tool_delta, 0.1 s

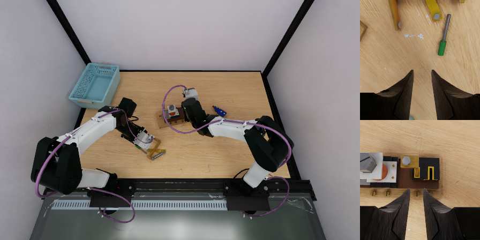R 42 744 486, -22 51 83, 96 -1 26, 19. L -209 769 351, 33 94 0, -52 18 -84, 26. Camera 849, 0 86 50, 100 0 0

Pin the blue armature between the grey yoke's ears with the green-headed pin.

R498500501500499500501 L492531515491491508499
